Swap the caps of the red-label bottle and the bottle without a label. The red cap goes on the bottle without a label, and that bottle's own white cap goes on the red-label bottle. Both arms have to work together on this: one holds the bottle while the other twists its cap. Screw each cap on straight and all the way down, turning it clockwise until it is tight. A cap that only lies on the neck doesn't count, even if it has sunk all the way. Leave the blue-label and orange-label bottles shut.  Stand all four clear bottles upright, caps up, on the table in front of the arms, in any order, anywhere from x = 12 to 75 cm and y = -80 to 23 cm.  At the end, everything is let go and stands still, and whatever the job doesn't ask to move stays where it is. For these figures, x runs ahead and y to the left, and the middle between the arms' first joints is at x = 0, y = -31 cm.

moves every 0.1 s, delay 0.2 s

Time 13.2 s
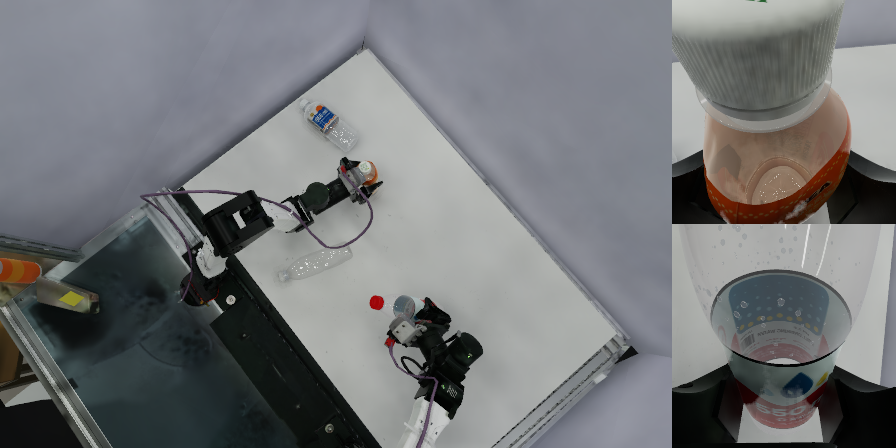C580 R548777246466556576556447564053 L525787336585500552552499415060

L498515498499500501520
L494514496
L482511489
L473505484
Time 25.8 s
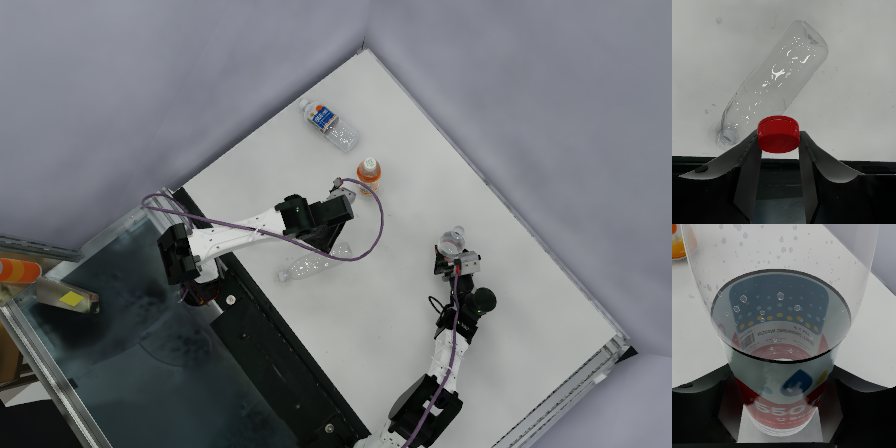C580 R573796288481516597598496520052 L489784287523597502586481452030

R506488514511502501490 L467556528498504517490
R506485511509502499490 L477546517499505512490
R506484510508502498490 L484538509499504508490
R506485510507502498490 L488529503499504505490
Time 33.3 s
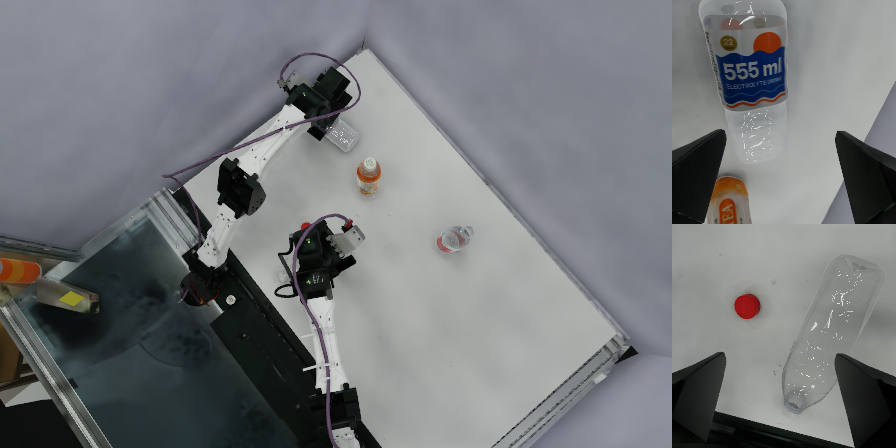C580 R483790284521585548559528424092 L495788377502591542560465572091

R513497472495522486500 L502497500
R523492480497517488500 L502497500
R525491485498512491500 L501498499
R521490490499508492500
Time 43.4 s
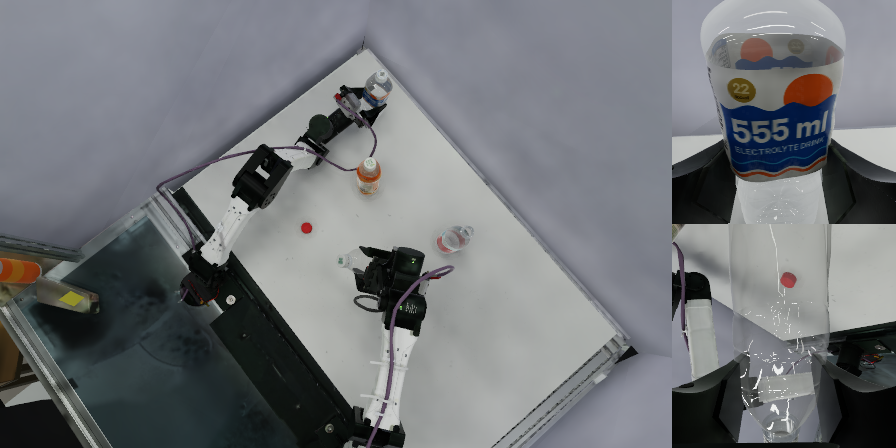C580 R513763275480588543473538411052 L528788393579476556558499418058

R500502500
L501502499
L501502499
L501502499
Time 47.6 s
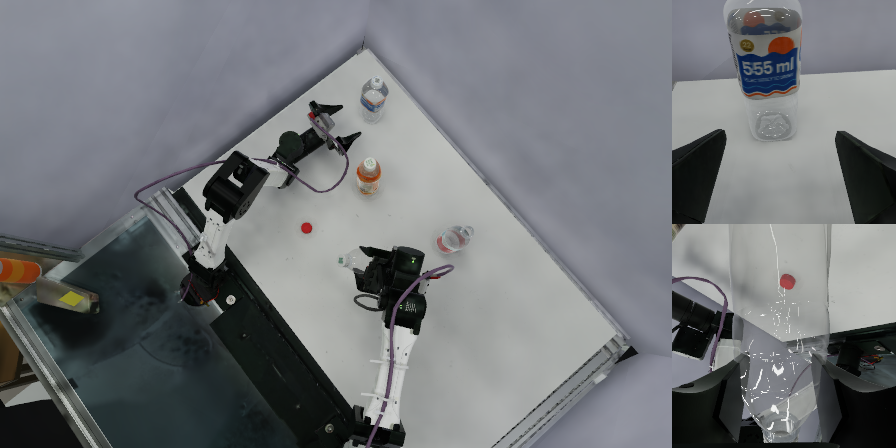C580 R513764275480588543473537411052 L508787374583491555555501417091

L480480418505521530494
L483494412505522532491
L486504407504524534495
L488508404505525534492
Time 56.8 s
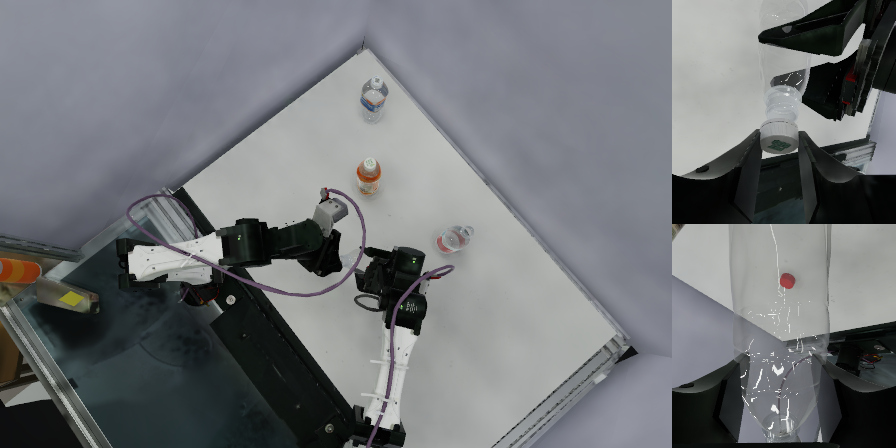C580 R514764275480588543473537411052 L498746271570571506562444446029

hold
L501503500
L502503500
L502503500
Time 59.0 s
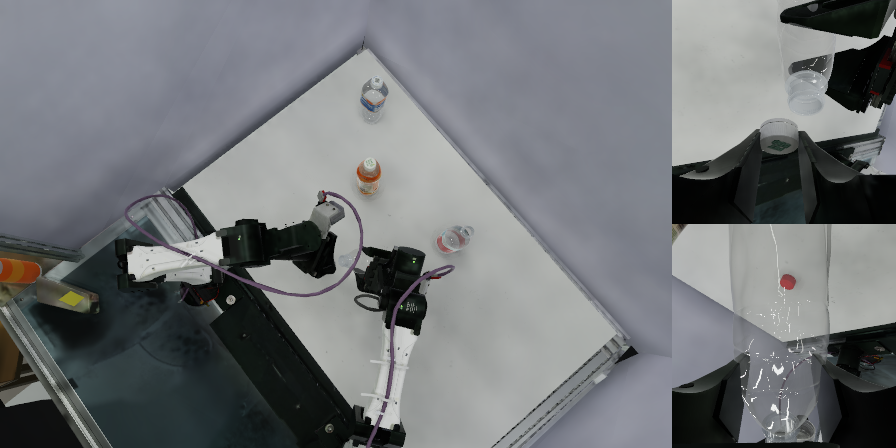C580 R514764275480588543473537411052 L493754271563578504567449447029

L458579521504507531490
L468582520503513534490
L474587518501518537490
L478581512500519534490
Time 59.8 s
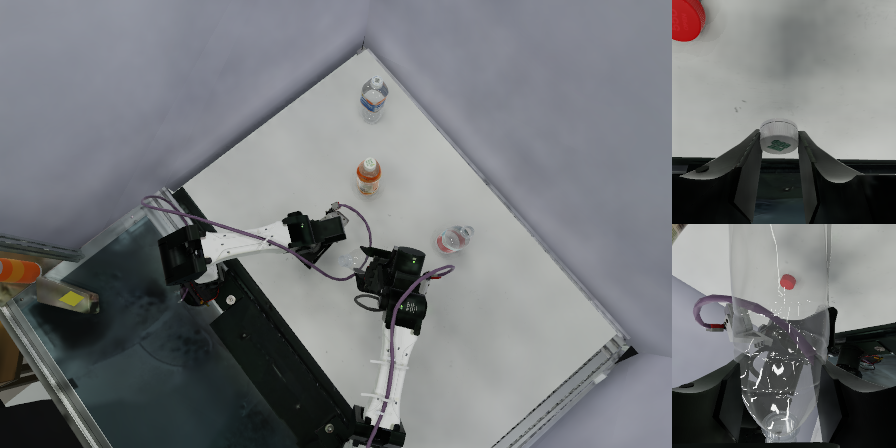C580 R514764275480588543473537411052 L477801279506600499574495433029

L490517503501502504490
L490510502501500504490
L490506501500500504490
L488506501500499505490
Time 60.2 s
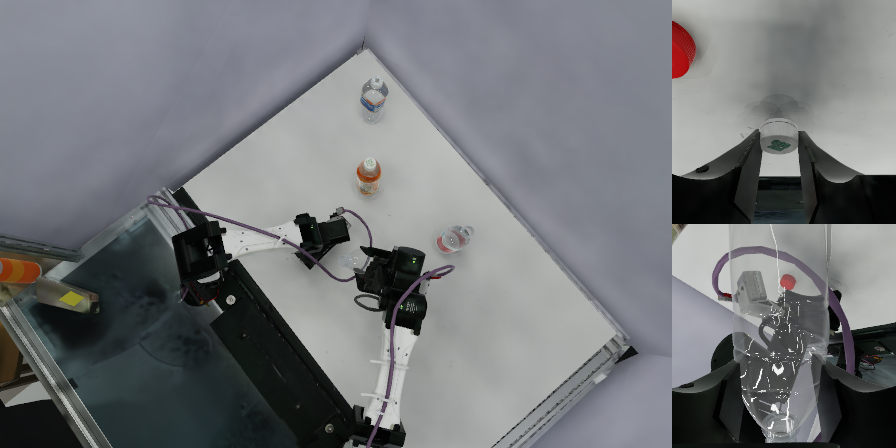C580 R514764275480588543473537411052 L477809280503600499570497429029

L486506500500499506490
L485510500500499506490
L485512500500499506490
L485512500500499506507
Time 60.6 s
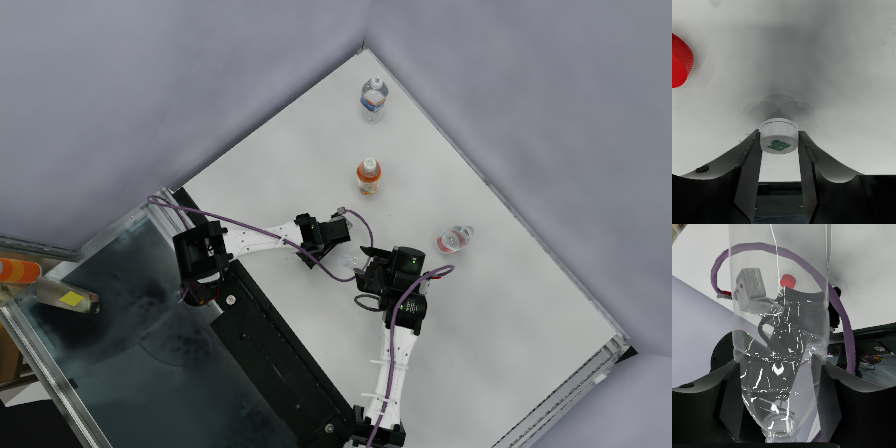C580 R514764275480588543473537411052 L478809280504600500570497428029

L486511500500499506500
L487508500500499505514
L487506500500499505500
L486503500500499506520
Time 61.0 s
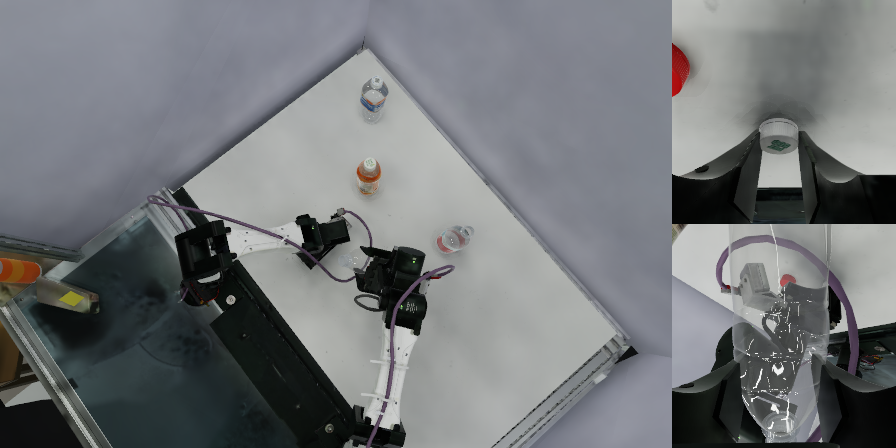C580 R514764275480588543473537411052 L478812280503600499570497428030

L486501500500499506510
L486491500500499506507
L487482500500499506500
L488470502499496505500
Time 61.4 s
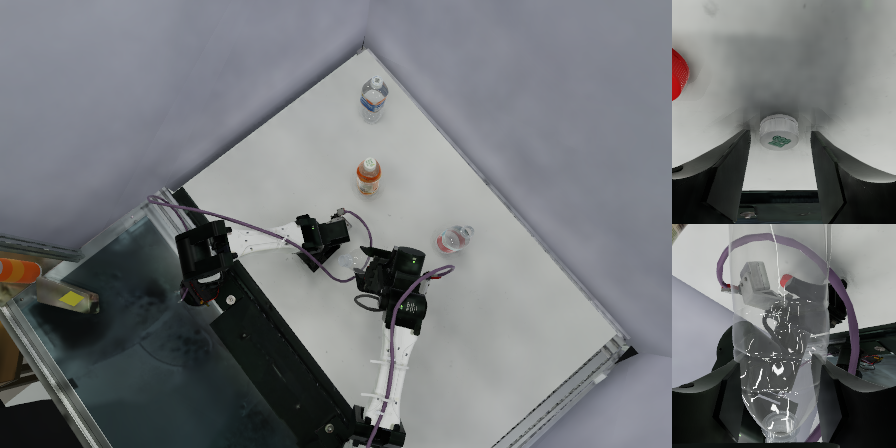C580 R514764275480588543473537411052 L478812280504600500570497428051

L491458504500494504500
L493458511500484502500
L492463515500475502500
L490477522499462503500
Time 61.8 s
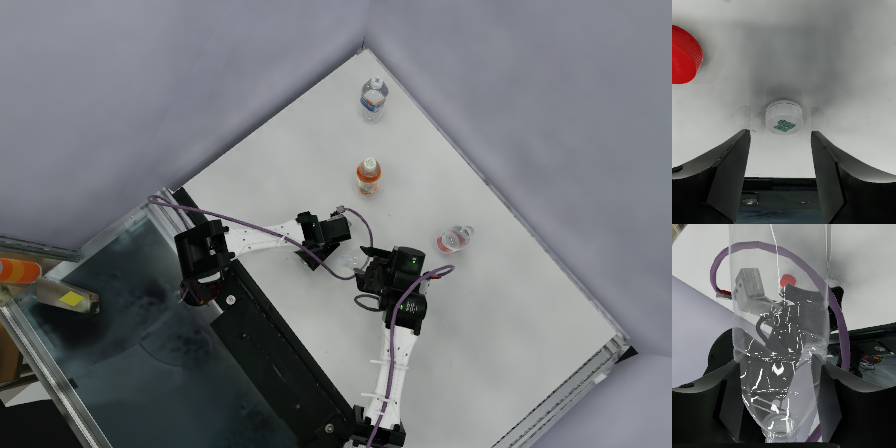C580 R514764275480588543473537411052 L477807281501600500571499430051

L490487525499454504500
L493492528499449503500
L496494528499447503500
L498496527499449502500
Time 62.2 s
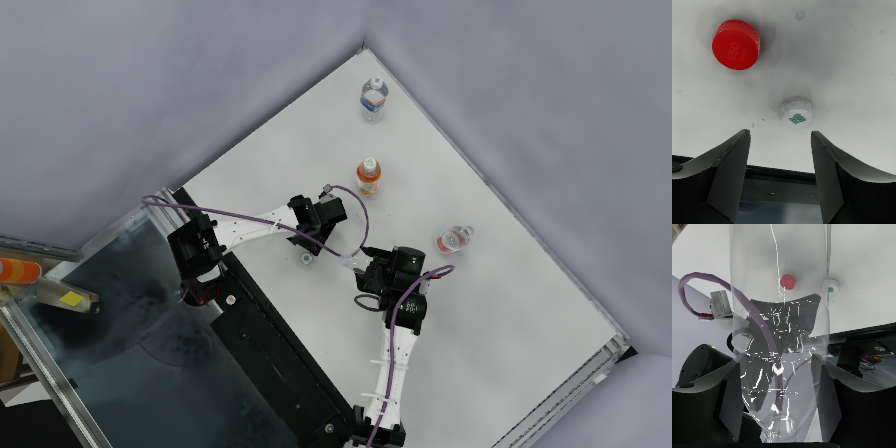C580 R514764275480588543473537411052 L477802289502600500590499456051

L499498526499451503500
L499499519498461503500
L500498515499469503500
L499497508499480502500
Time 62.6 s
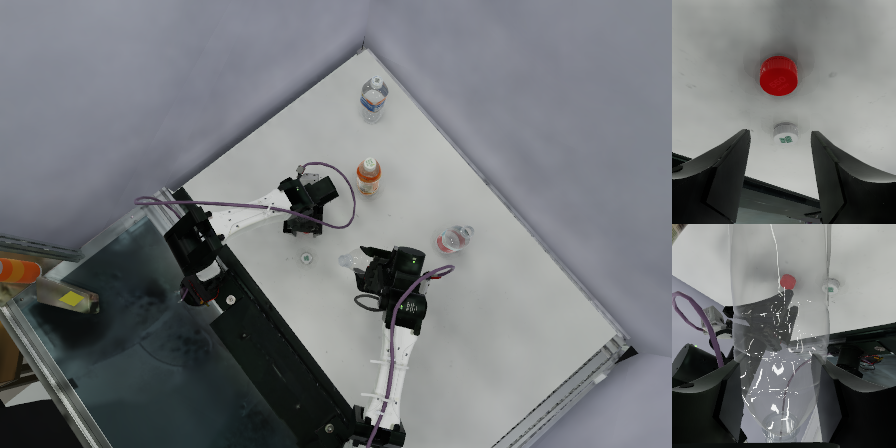C580 R514764275480588543473537411052 L476802298502600500600498500051

L499496503499487502500
L498496501499492502500
L498496500499494502500
L498496500499495502500
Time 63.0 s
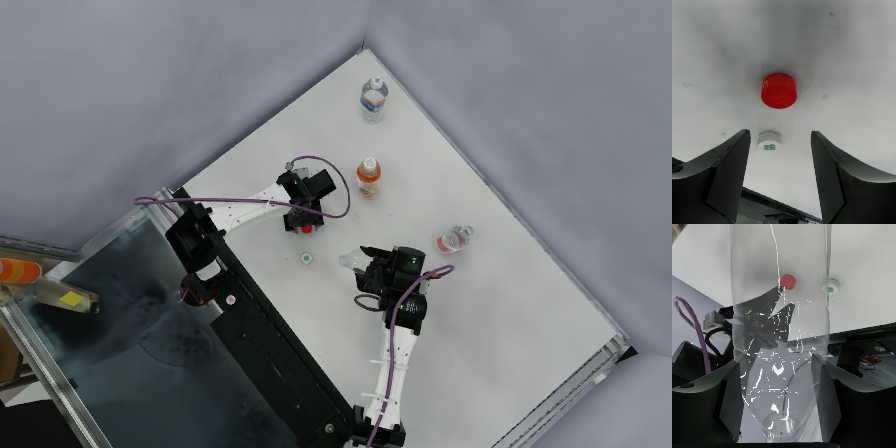C580 R514764275480588543473537411052 L477803300501600499598499518051

L497496500499496502500
L497496500499497502500
L495498499499498502500
L496499498
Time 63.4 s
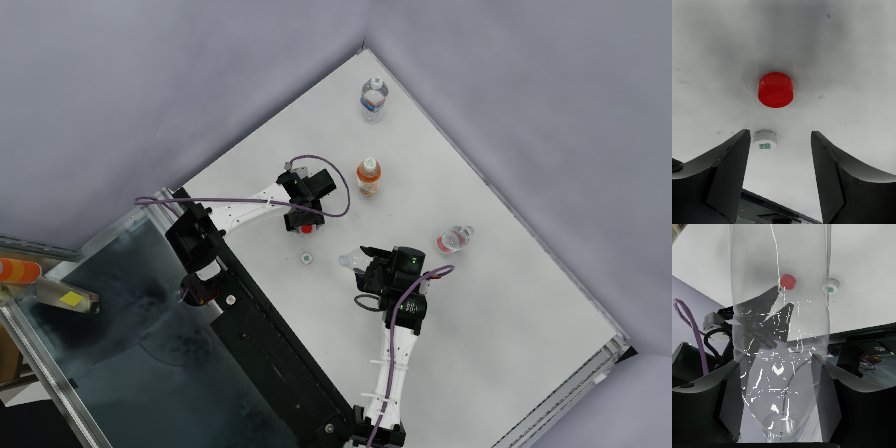C580 R514764275480588543473537411052 L477802301502600500598499522051

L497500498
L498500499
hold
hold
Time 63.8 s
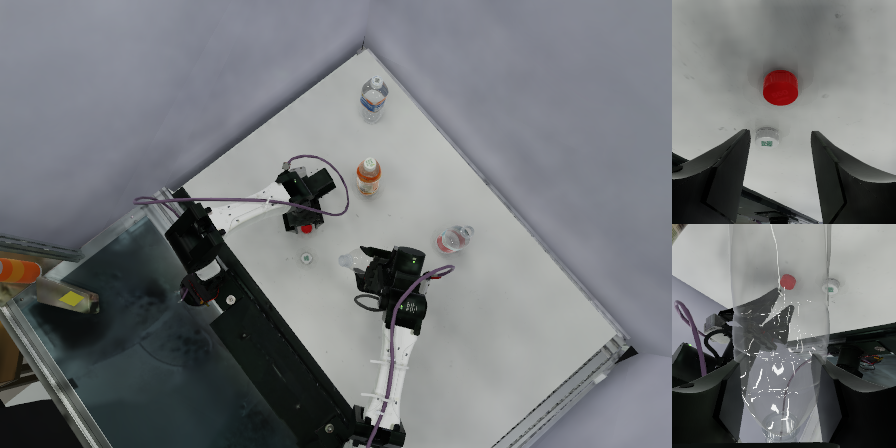C580 R514764275480588543473537411052 L477802301500600499597500523051

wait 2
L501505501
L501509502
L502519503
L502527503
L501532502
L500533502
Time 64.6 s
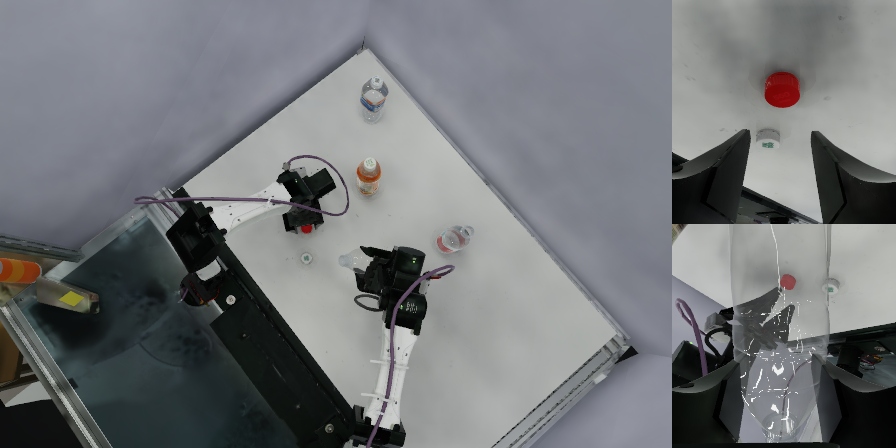C580 R514764275480588543473537411052 L476803301499600498597501523051

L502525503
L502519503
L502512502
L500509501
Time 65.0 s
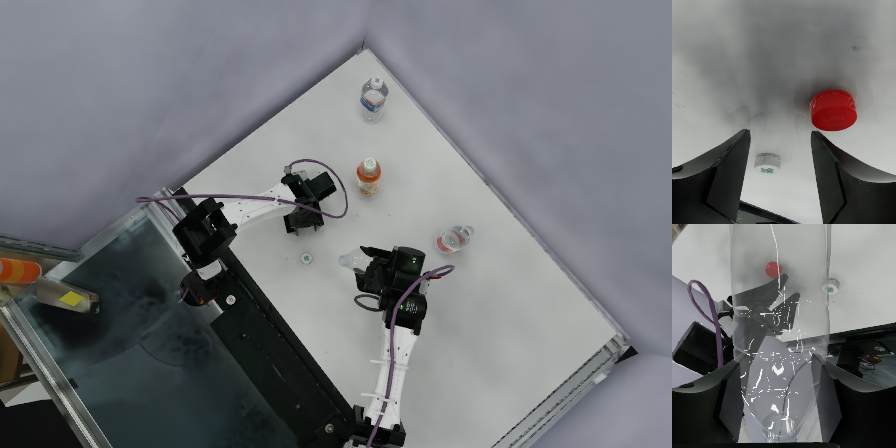C580 R514764275480588543473537411052 L476811301498600497597503524051

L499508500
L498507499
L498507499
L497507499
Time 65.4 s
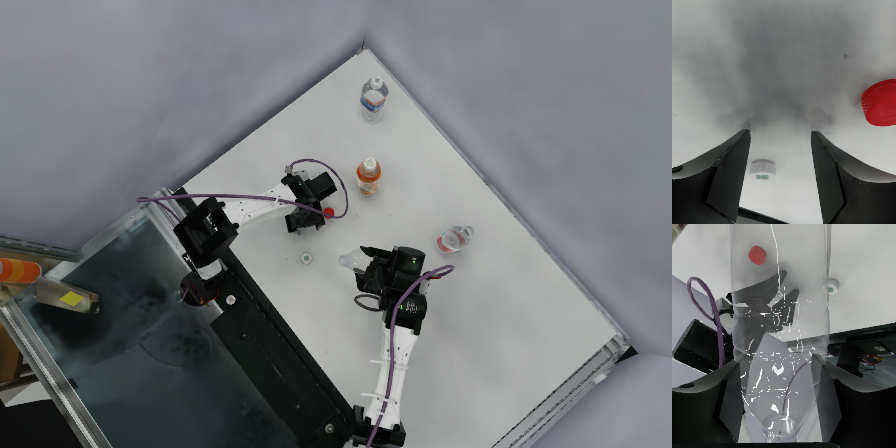C580 R514764275480588543473537411052 L477812301499600499597501524051

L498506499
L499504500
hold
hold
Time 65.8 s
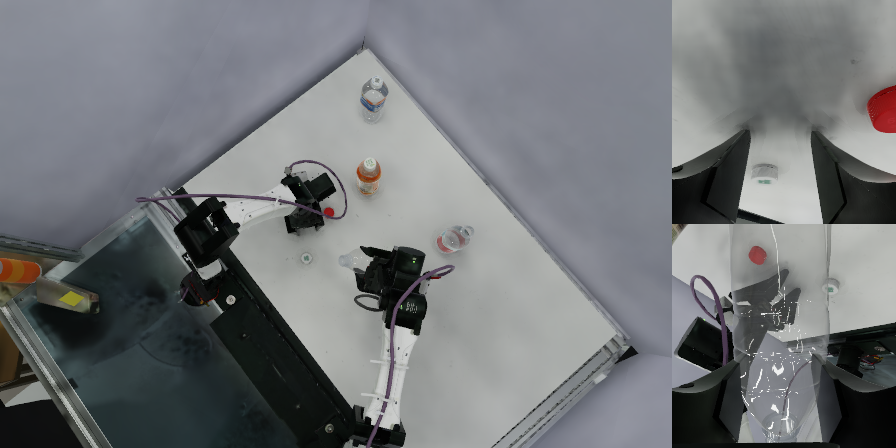C580 R514764275480588543473537411052 L476813301499600498597501524051

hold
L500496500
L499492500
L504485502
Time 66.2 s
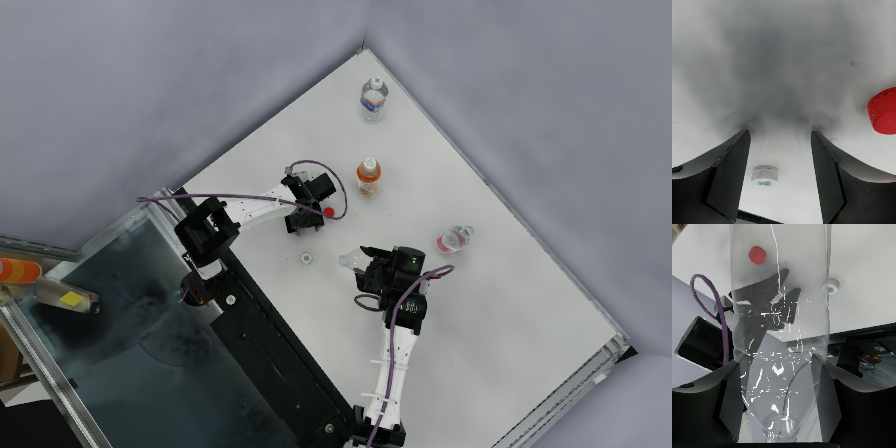C580 R514764275480588543473537411052 L477814301499600498597501523051

L508478505
L521471513
L531467520
L536473523
L535481522499500503500
L525487515498500504500
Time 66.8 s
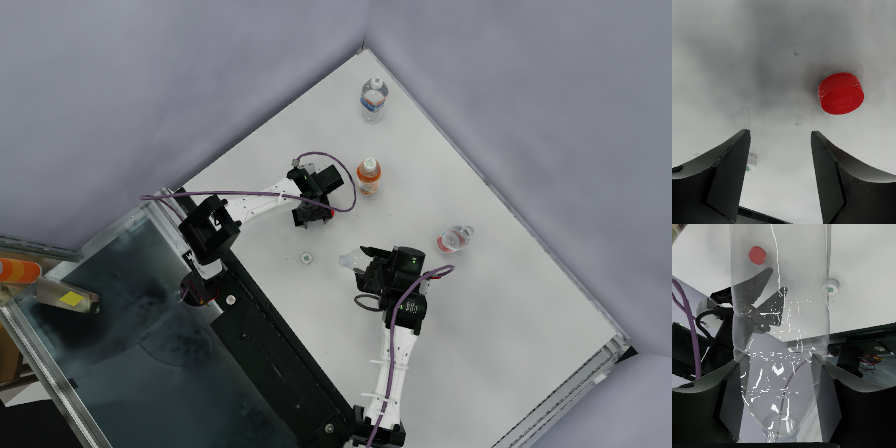C580 R514764275480588543473537411052 L484807307503600501597497523051

L517489510498500504500
L506490502498500503500
L500490497498500503500
L498491496
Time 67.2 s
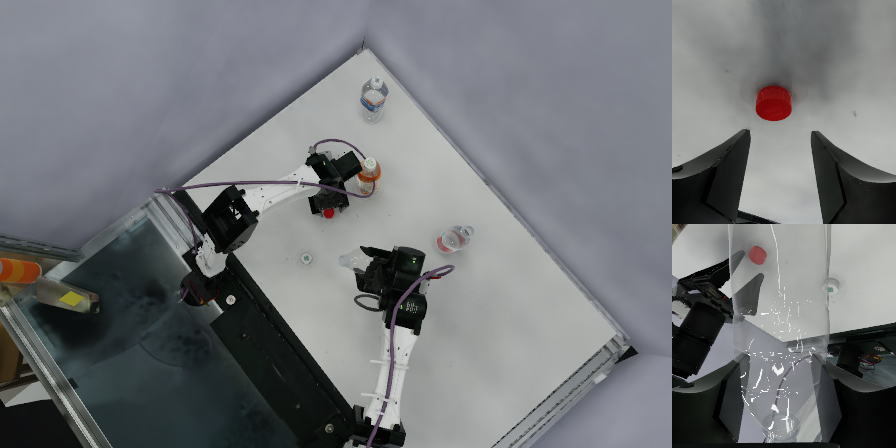C580 R514764275480588543473537411052 L494805313502600501597498523051

L499492496
L501492498
L501492498
L501494498
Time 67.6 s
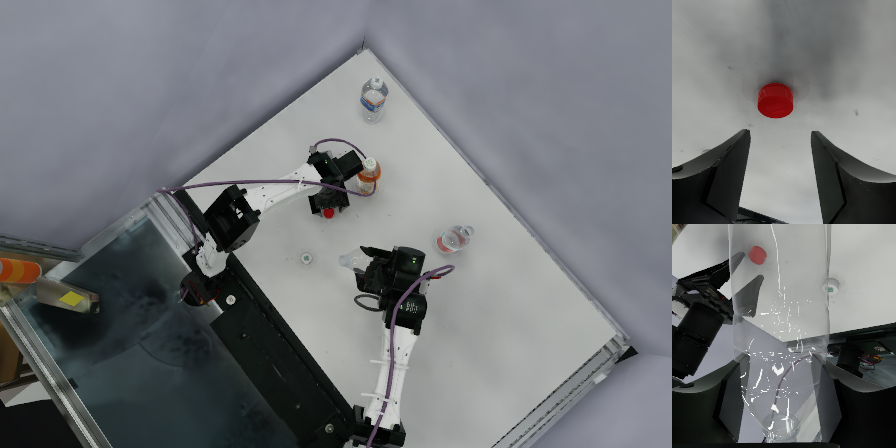C580 R514764275480588543473537411052 L494804313500600499597500523051

L500496498
L500499497
L501499498
hold
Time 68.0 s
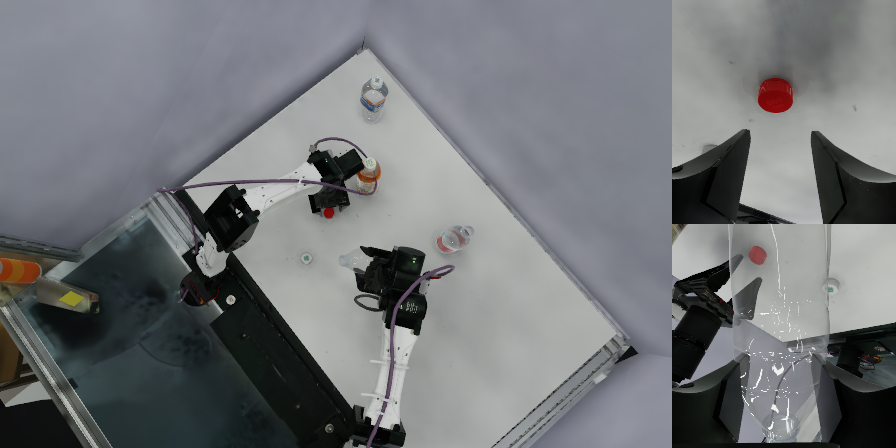C580 R514764275480588543473537411052 L494803313499600499597501523051

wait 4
L500505500
L500509500
L499518499
L498526498
L497531498
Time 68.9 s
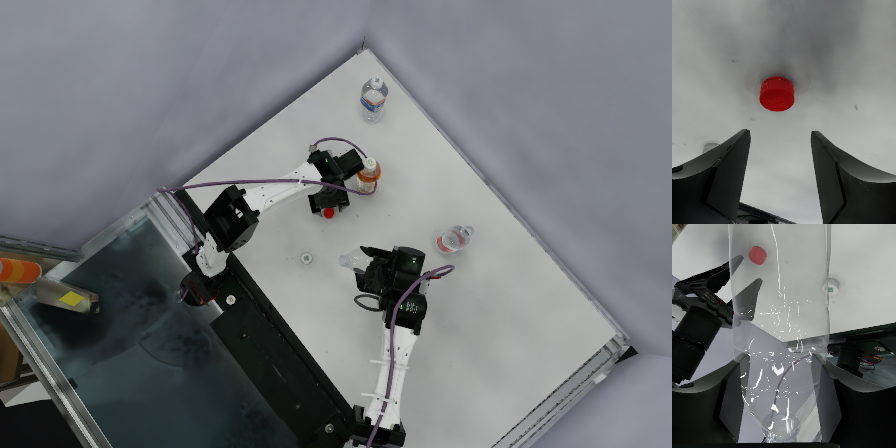C580 R514764275480588543473537411052 L493803313499600499597501523051

L499531499
L501525500
L501519500
L501513500
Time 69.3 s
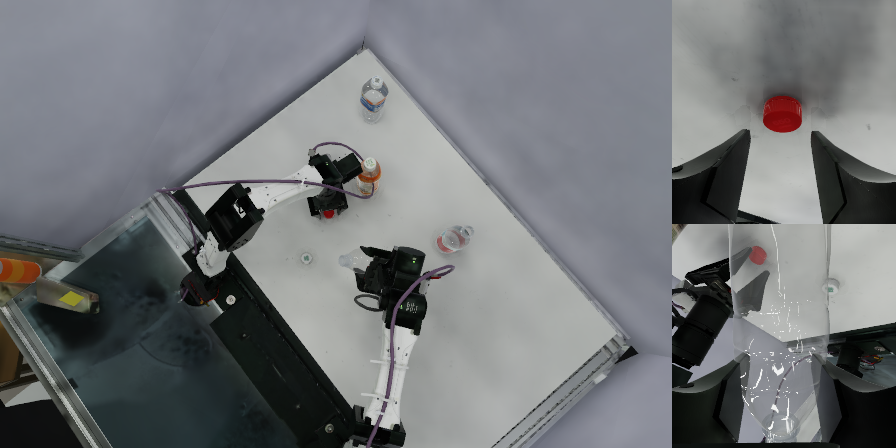C580 R514764275480588543473537411052 L492810312498600498597503523051

L500510500
L499508499
L498508498
L497508497
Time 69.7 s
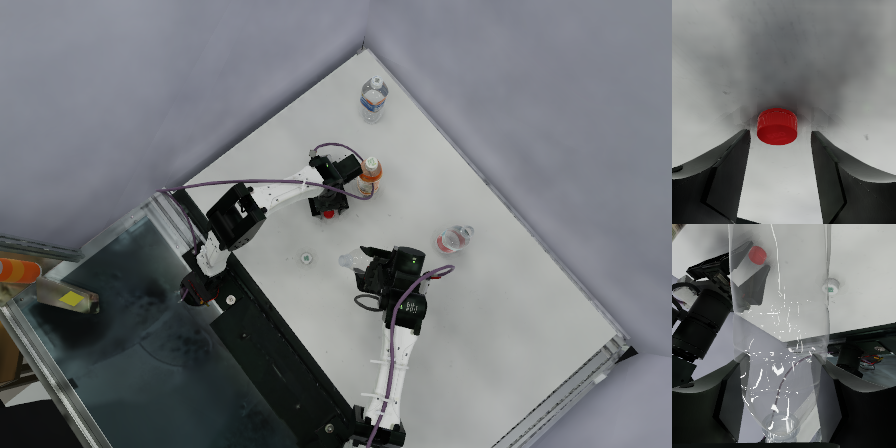C580 R514764275480588543473537411052 L493812313499600499597501523051

L497508497
L497507498
L499504499
hold
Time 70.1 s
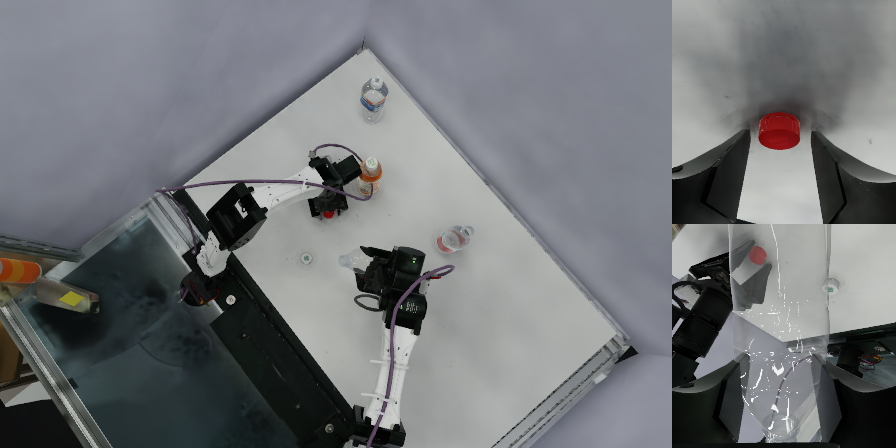C580 R514764275480588543473537411052 L493813312499600499597502523051

hold
hold
L500500500500500499460
L500500500500500500460
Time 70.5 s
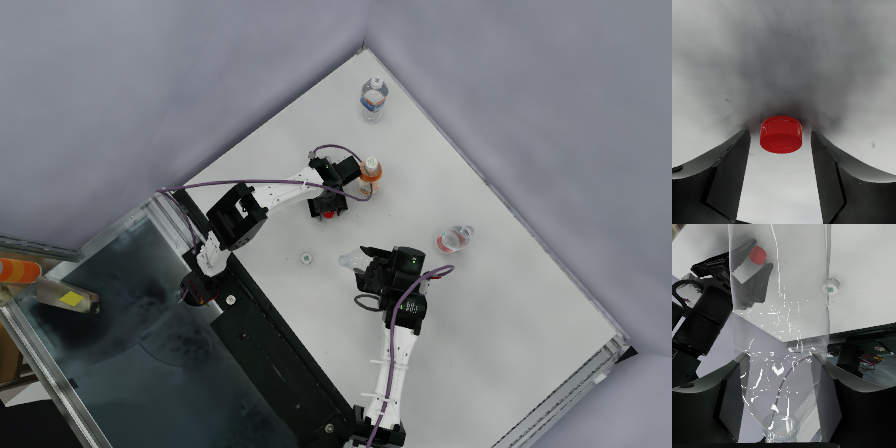C580 R514764275480588543473537411052 L492814312499600499597502523051

L499500499500500500460
L497500498499500501471
L497500498499500501471
L496500498499500501471
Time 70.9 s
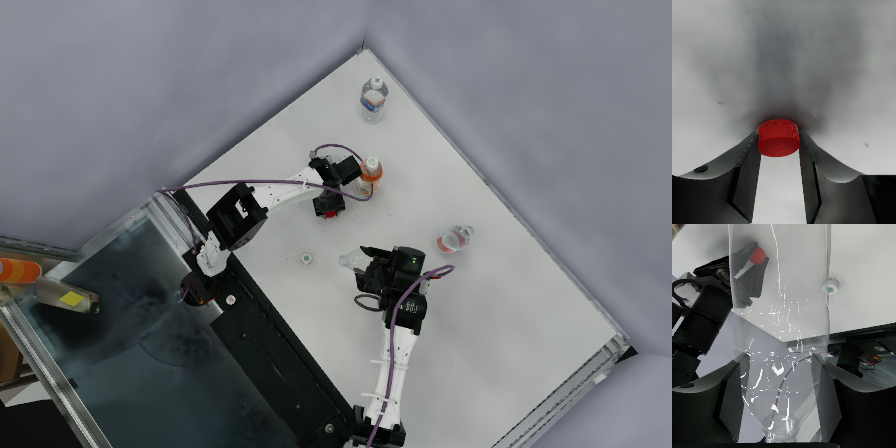C580 R514764275480588543473537411052 L494814313500600500597500523030

L497495498
L497490498
L497477497500499500490
L498464495501499498490
L496444488503497492490
L498425484505494485490
L496410474507492476490
L491409465506490472490
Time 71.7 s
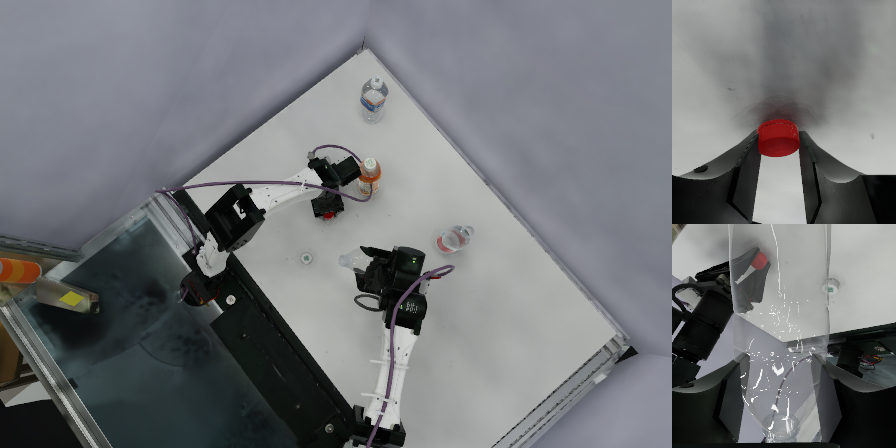C580 R514764275480588543473537411052 L493809311501600500597499525030

L489417457503489471490
L491423455501489471490
L499426456499490471490
L505427456497490472490
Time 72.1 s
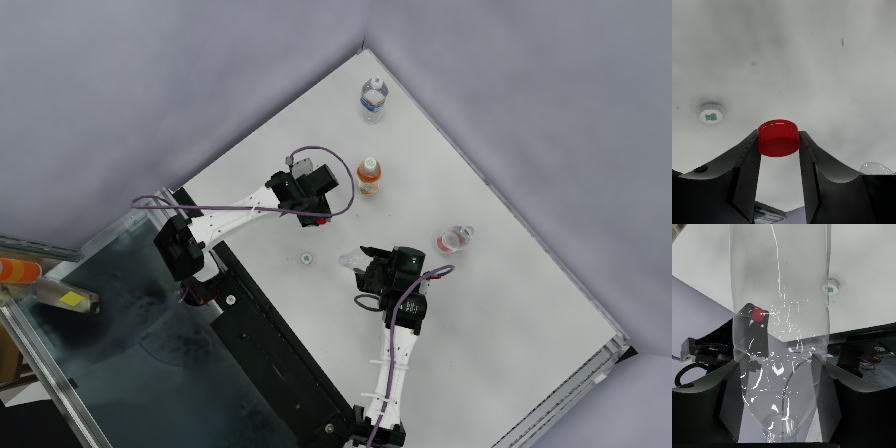C580 R514764275480588543473537411052 L488784301525596510591474531030

L514428454494491472490
L519431452491491472490
L523435454488491473490
L527435458486491472490
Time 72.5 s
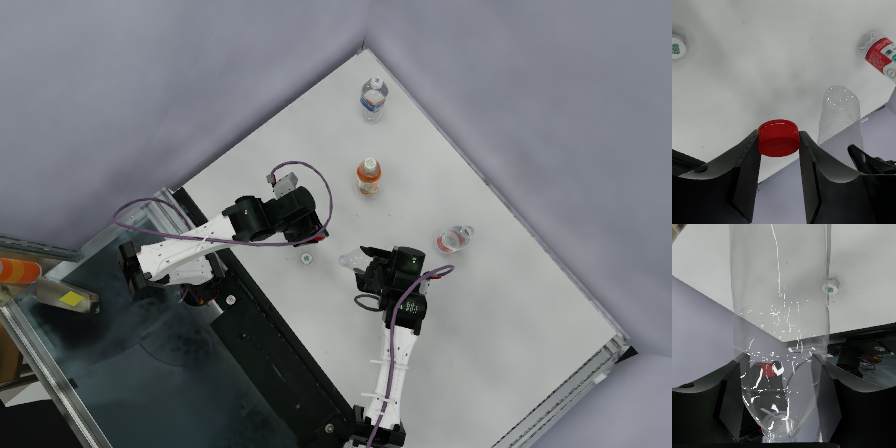C580 R514764275480588543473537411052 L489765287547587513579452538030

L526442469488492475490
L523447478490494477490
L517457489494495482490
L512463496496497485490
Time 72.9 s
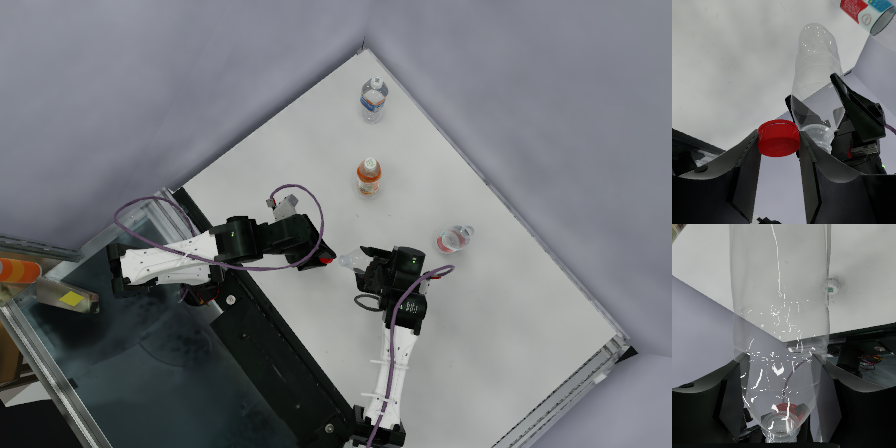C580 R514764275480588543473537411052 L494754274561579506568444548030

L509468499498498487490
L506471500500499489490
L505472499500500490490
L504473499501501490490
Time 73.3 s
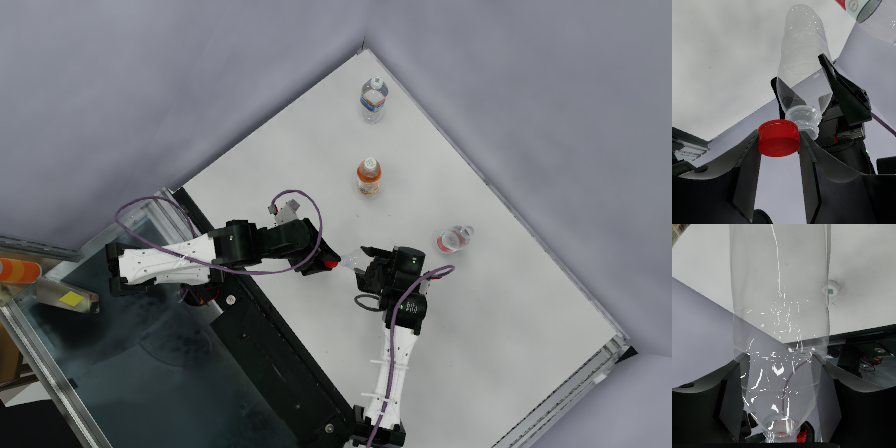C580 R514764275481588543473537411052 L496751272565576505563443553030

L504475499501501491490
L503481499501501493490
L502490500500501497490
hold
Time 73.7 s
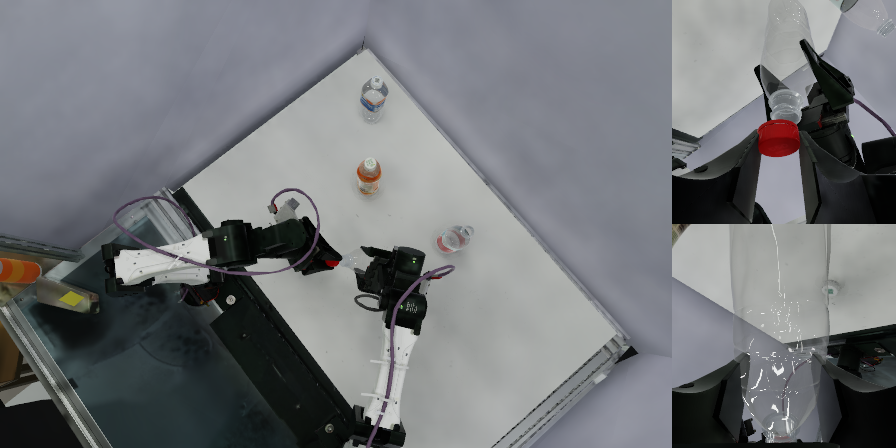C580 R514764275481588543473537411052 L497746272570571506558438553030

L500503499
L500505498
L500505499
L500505500
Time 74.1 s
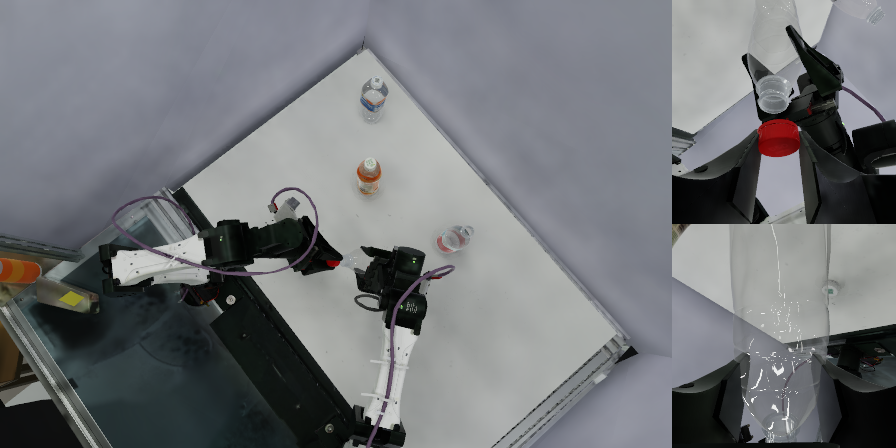C580 R514764275481588543473537411052 L498743272572569506557436553030

L500505501
L500505500
L500504500
L499503500
L499502500
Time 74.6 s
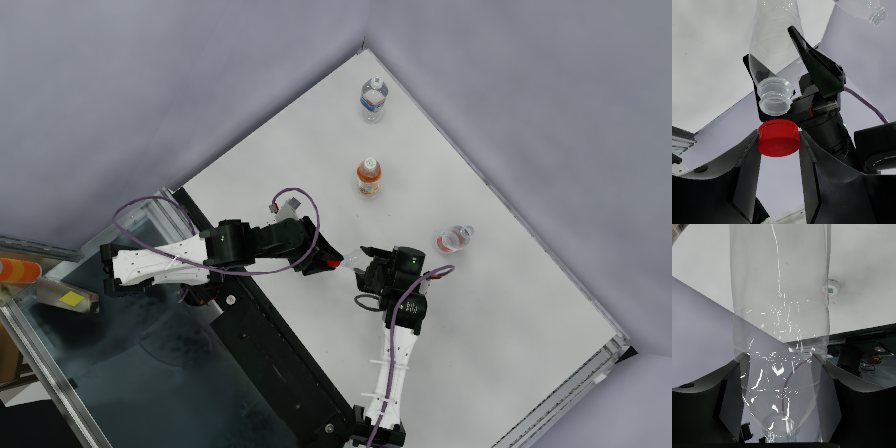C580 R514764275480588543473537411052 L498744272572569505557437553030

L499502500
L499502500
L499502500
L499502500
L499502500
L499502500
L500504500
L503507501500500499490
L506510501
L509513502
L511510502
L513508502
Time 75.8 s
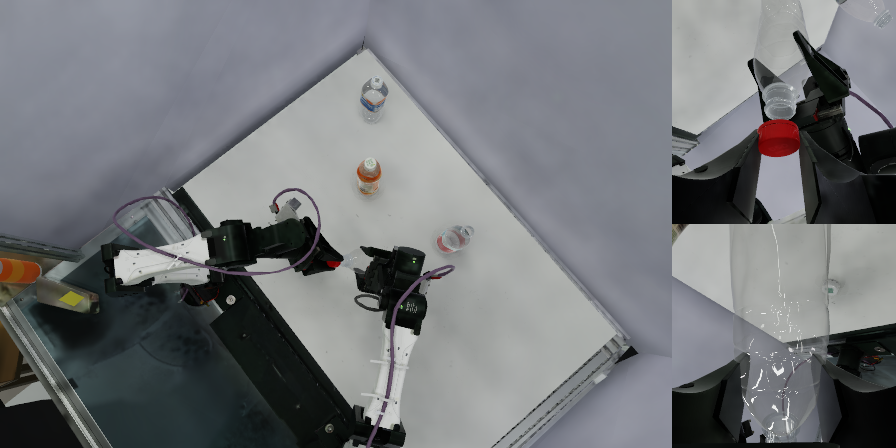C580 R514764275480588543473537411052 L498746272571571505558438552030

L514508502
L512507501
L510506501
L509505501
